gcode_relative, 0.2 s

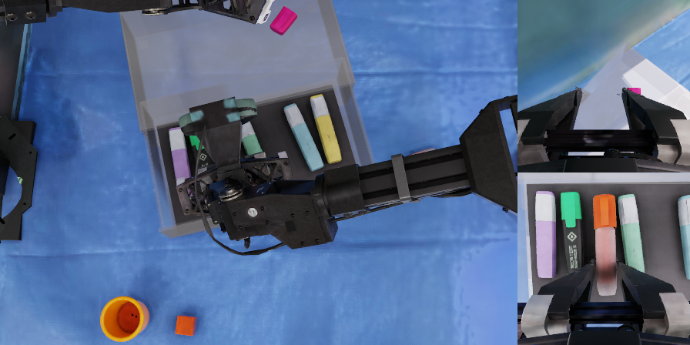R 14 62 46, 46 10 -88, 25 -97 2, 24. L 253 43 186, 58 -40 -71, -58 -81 -2, 47. Camera -166 1 782, 23 3 -97, 1 -100 -3

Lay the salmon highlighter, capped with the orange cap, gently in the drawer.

T1 G91 G1 X4.3 Y0.3 Z-5.4 A-0.1 B0.2 C-0.3 S0.0
T2 G91 G1 X0.0 Y0.0 Z0.0 A0.0 B0.0 C0.0 S48.3
